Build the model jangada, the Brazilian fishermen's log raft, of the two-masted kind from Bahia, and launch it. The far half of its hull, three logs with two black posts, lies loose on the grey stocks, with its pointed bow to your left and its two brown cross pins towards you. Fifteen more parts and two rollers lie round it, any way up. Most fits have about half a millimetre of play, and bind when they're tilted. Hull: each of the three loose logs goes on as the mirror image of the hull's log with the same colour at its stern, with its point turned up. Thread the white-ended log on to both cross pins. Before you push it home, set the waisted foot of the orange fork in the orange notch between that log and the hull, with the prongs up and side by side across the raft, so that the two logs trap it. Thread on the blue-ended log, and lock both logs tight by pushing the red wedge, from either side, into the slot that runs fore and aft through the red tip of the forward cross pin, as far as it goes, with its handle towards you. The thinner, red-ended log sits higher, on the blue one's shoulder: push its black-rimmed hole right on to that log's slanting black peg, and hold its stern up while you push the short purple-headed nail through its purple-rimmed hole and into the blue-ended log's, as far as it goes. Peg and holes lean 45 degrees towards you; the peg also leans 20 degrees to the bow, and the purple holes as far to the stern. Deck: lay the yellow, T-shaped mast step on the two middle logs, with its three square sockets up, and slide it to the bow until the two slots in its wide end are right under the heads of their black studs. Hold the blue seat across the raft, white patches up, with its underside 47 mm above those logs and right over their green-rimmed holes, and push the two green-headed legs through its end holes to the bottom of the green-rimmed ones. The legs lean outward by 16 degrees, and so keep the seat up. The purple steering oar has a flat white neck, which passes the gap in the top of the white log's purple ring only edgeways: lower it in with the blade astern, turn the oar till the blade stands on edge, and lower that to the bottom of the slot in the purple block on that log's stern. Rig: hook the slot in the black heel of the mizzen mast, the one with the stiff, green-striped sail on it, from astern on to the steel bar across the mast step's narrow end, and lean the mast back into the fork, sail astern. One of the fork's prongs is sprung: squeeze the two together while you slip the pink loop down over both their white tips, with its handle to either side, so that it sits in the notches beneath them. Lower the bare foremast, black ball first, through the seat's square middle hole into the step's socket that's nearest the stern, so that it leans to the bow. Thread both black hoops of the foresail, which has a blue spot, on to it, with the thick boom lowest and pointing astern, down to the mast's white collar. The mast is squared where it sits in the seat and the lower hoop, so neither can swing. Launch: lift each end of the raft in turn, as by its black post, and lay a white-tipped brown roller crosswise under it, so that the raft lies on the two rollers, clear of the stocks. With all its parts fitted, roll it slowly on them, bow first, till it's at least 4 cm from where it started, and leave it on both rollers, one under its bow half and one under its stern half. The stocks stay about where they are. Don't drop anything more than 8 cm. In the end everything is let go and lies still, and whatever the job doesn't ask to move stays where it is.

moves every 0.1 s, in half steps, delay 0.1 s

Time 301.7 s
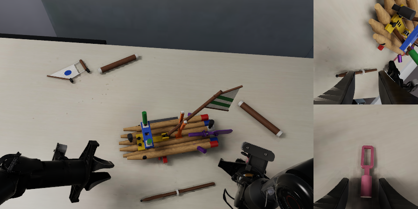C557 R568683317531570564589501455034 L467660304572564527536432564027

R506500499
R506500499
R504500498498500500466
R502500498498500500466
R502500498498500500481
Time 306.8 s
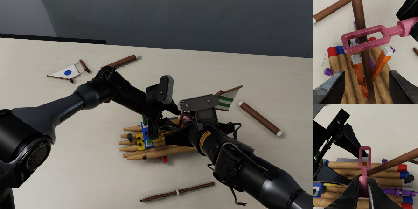C557 R518639329481565574598505520011 L516653337579560489487498401049

L518514502
L518514500
L514510501
L508508501
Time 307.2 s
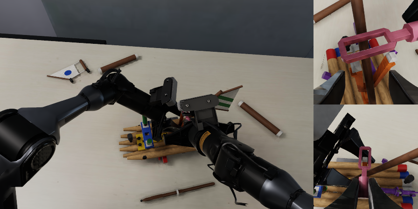C557 R518639329481565574598505520011 L518654337579560489487499401049

L502506502
L502504502
L502504502
L502506502
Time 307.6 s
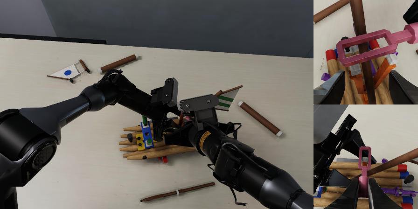C557 R518639329481565574598505520011 L518654337580560489487499401049

L502506502
L500504500
hold
L500502500498502500460
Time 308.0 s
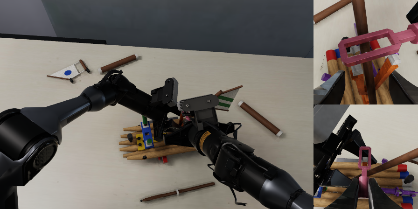C557 R518639329481565574598505520011 L518655337580559489487498401049

L498504500498502500460
L498502500500502500464
L498502500500500502477
L498502500500500502477
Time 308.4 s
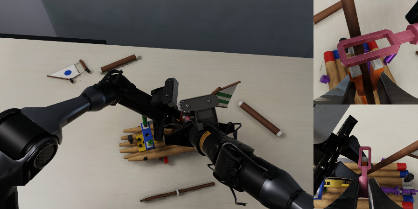C557 R518639329481565574598505520011 L519655337580559488487498401024

L498502500500500500477
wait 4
R500506500500498500490
R500512500
R500512500500496500490
R502514502
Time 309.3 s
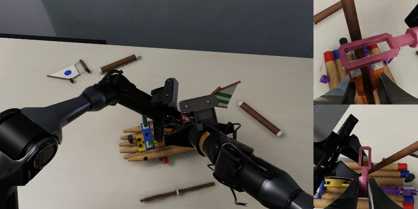C557 R518640329481565573598505522011 L519655337580559488487498401024

R502516502500496500490
R502514502
R502508500
hold
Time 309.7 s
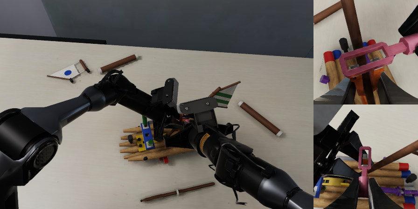C557 R518642329479565573597504524011 L519655337580559488487498401024

hold
hold
R500508500
R498512498498500500490
R498510498
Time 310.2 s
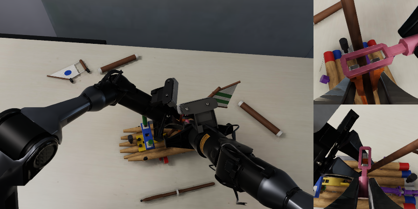C557 R518642329479565573597504523011 L519655337580559488487498401024

R498508498
R498508498
R498510498
R498512496
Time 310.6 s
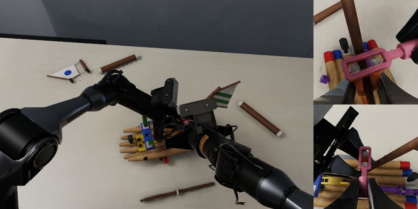C557 R518643329480565573597505523011 L519655337580559488487498401024

R498514496
R498514496
R498514496
R500510498
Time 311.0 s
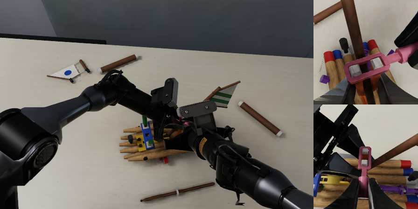C557 R518645329479565573597505523011 L519655337580559488487498401024

R502506500
hold
hold
hold
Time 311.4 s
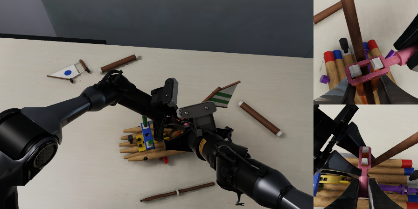C557 R518646329479565573597505523011 L519655337580559488487498401024

hold
L500500500500500502527
L500500500500500502527
L500500500500500500521
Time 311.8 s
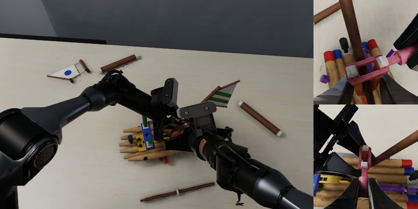C557 R518646329479565573597505523011 L518655337580559489487498401046

L504496500
L504494498
L504494498
L504494498
L504496498
L504496498
R500500500500502500516 L504496498
R500500500500502500516 L504496498
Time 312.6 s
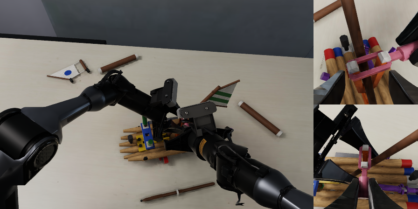C557 R518646329479565573597505523012 L518656337580559489487498401049

R500500502500502500513 L504496498
L502496498
R498496500
R498496500
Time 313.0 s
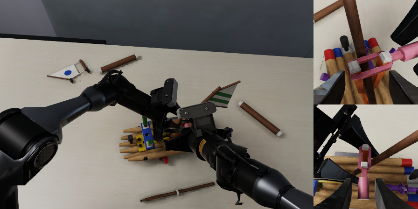C557 R518646329479566573597505523026 L518655337580559489487498401049

R498496500
R498496500
R498496500
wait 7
R499490494 L494494497498500500500
R501482488 L485488493496500502500
R507470467498502502500 L464480498
R511464449496504504500 L442476504
R508484443482522518500 L413472499497488512500
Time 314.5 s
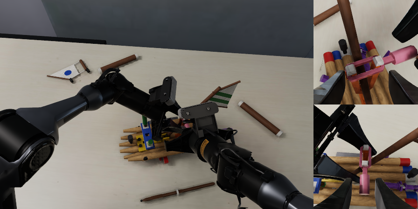C557 R519641326479565573597507521026 L515651337580558488487498401049

R505512445467540529500 L398468488496476519500
R503542447453552535500 L391472453496452524500
R499554452449556535500 L390478429497434526500
R500554456447558533500 L382492421500422522500
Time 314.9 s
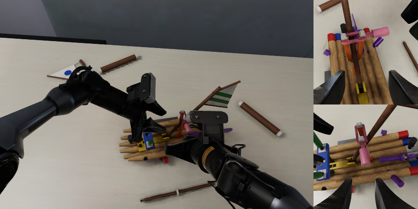C557 R520644318484575565598522499026 L501644331576565498502495400049

R502554458447560531500 L376502424506420516500
R502550458449560529505 L367514433510420503500
R502548460450560527505 L363520441514422495500
R504548459450562525500 L360528450518426482500
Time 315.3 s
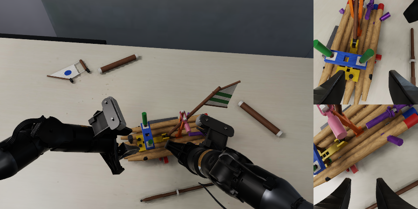C557 R520652310488588546586532461029 L481643316566569530543498410049

R504548461448562523500 L361530456523428472500
R504544461448562521500 L405522477520452480500
R502542462446562522500 L451510497511472489500
R500540462446564520500 L483498510508488497500
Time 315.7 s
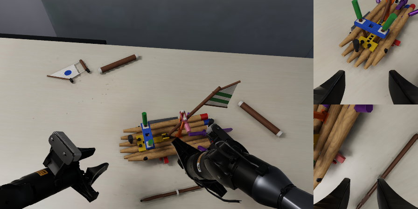C557 R520658303488596524563526427030 L462647307559557557570498429049

R500540464446564520500 L491498511506494501500
R497554468451556515500 L493500509504496502500
R495568470457548512500 L493502509
R498554480473530507500 L495502507
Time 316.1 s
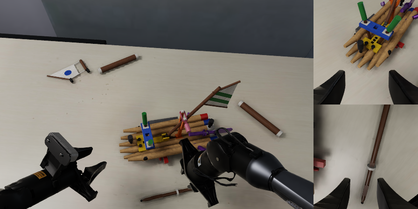C557 R519665298482598502533508406030 L461646308558555560572499431049

R503534488484518504500 L496502504
R504516498496510500500
R506512501498506500500
R506512499
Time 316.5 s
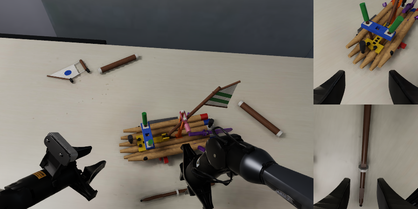C557 R518669296480598495525500403030 L460646308558555561573500431049

R506512499
R506508499
R504506500
hold
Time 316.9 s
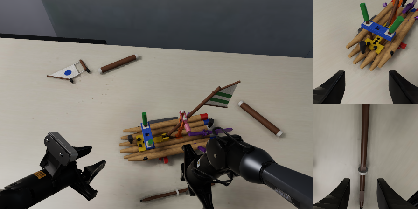C557 R519670296480598494524499403030 L460646308558555561573500431049

hold
hold
hold
R496518500502498500500
R492536499502496500500
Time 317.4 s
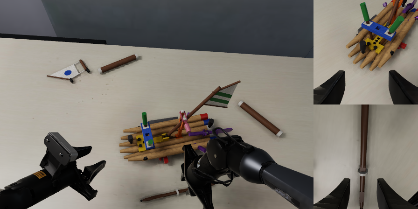C557 R519671296480598495523499403030 L460646308558555561573500431049

R490546499
R488544497
R490534499
R492528499
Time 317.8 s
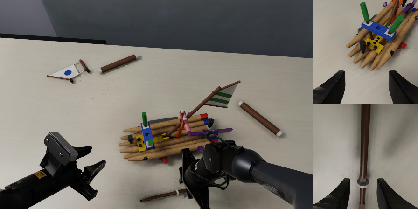C557 R518678296480598495523499403030 L460646308557555561573500431049

R494522499
R494520497
R494518497
R494518497
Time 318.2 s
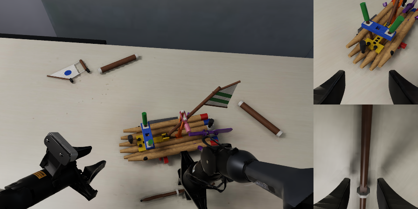C557 R518682296480598495523500403030 L460646308557555561573500431049

R494516497
R496510498500498500500
R498504498500500500500
hold
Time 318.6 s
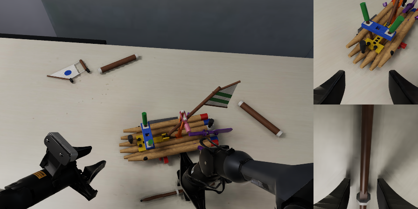C557 R518684296480598495523500403030 L460646308557555561573500431049

hold
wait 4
R498498500500500500469
R500498500500500500469
R500498500500500500484
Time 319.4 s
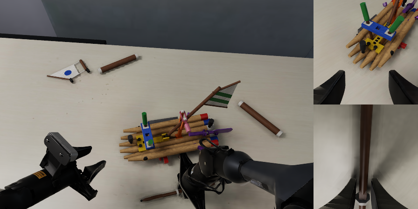C557 R517684295480598495523500403008 L460646308557555561573500431049

R500498500500500500493
R500498500500500500493
R500500500500500500493
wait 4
R494488503502498504493 L511500511475488490500
R490476505503498506493 L520500522450478479500
R492452505499502514493 L529496527435470468500
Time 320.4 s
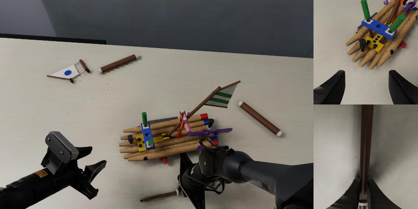C557 R517684296480598495523500403008 L461647309556558559575494434049

R494430505494506521493 L533490527432470463500
R496404502505500528493 L535490525432468461500
R494386503517494532493 L537488524432470459500
R483388514543480530493 L535488525434472458500
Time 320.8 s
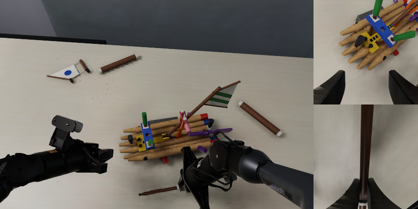C557 R516672297469595497521504402008 L464648314558568545581459458049

R476400523561470524493 L535486525434472458500
R471414533572464517493 L534486523435474458500
R470422541580462512493 L534484521435476456500
R468428543581462506493 L534484521435478456500
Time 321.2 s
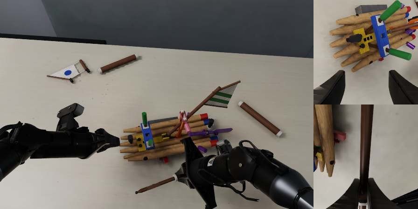C557 R513656300455587520534537414008 L468650318565570529575434494049

R468430545580464500493 L534482521435480456500
R467430550580466494493 L534480523435482454500
R467432552581468488493 L534478523435484454500
R467430552582470480493 L526478516456490466500
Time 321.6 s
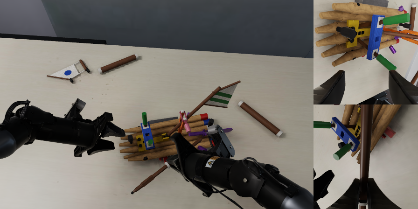C557 R507646307448573544550568446008 L472651322576563513558424530049

R467428552584472475493 L517478508478496480500
R463426554583474470493 L510478503495500488500
R459424556587476465493 L508480503501500492500
R457428557584480459493 L508480503501500492500
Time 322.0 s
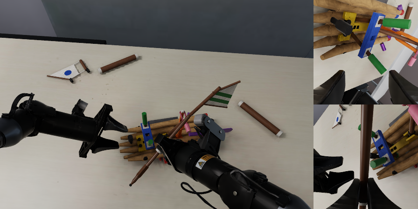C557 R500635315447554565567574494008 L474650323581558507549425544049

R460434558582488456493 L508482503501502494500
R464442558577494448493 L506484501
R464444558575500444493 L504490502
R465450556570506439493 L502496500
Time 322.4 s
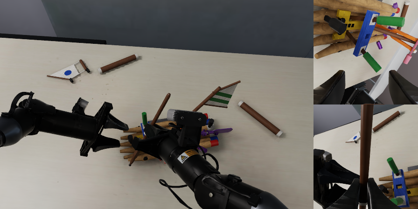C557 R493628322451538579581554524008 L475649323583556507548424544049

R467456554566512435493
R467466552559518430493
R469476549553524428493
R480508536538524438493
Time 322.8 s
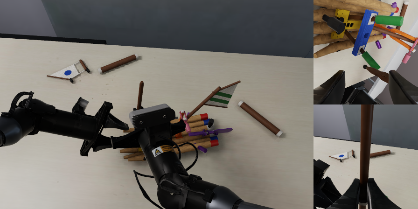C557 R486623330466523591594511533008 L475648323583555507547423544049

R490534523525522447493
R499528512513516469493
R501510506507510485493
R502492504506506495493
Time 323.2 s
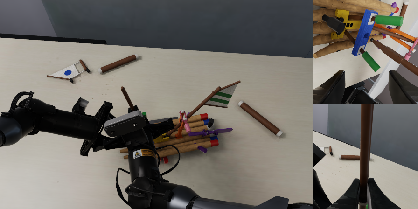C557 R484629333480519596595481523008 L475648323583555507547423544049

R500488504
R501490506
R501490506
R500492504
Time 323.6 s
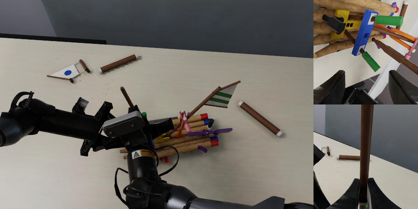C557 R484628333481518597595480522008 L475648323583555507547423544049

R500494502
hold
hold
hold
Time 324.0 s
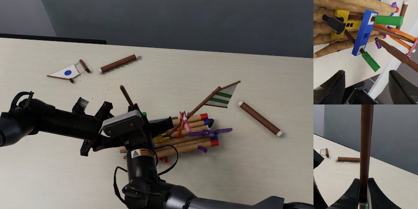C557 R484627333482517597596480521008 L475648323583555507547423544049

hold
R500508500498498500493
R500512498
R500514498
R500520496498496498493
R501522494
R500518496
R500514496
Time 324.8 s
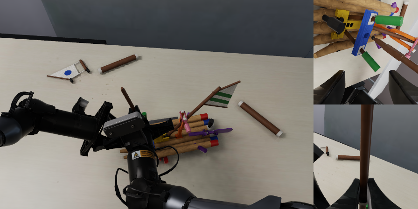C557 R484629333482518597595479522008 L475648323583555507547423544049

R498508496
R500506496
R500506496
R500506496
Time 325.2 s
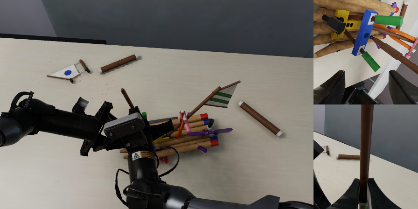C557 R484630333481518597595479522008 L475648323583555507547423544049

R500504498
hold
hold
hold
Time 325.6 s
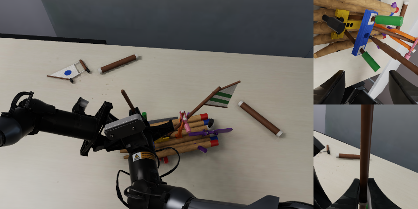C557 R484630333481518597595479523008 L475648323583555507547423544049

R498506498
R500510496498500498493
R500510498
R500508500
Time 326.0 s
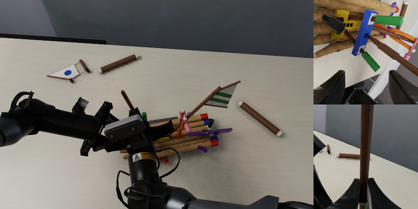C557 R484630332481518596595479523008 L475648323583555507547423544049

R502514500
R504518500
R504516500
R502514502
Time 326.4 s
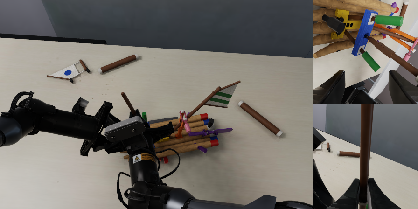C557 R484633332481519596595479523008 L475648323583555507547423544049

R504514502
R504512502
R506512503
R506514503
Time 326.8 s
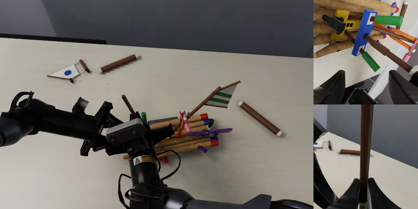C557 R484634332480520596595479524008 L475648323583555507547423544049

R508512503
R508514503
R508518503
R508516503
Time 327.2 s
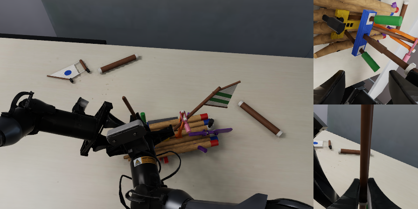C557 R484636332480519596595479524008 L475648323583555507547423544049

R508518503
R510520503
R508516503
R508512503
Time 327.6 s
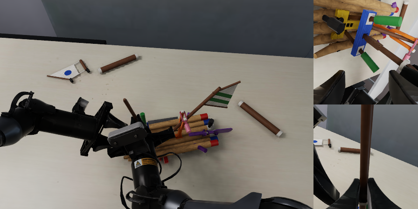C557 R485638332480519596595479524008 L475648323583555507547423544049

R508506503
R508506503
R506506503
R508506503
R506504503
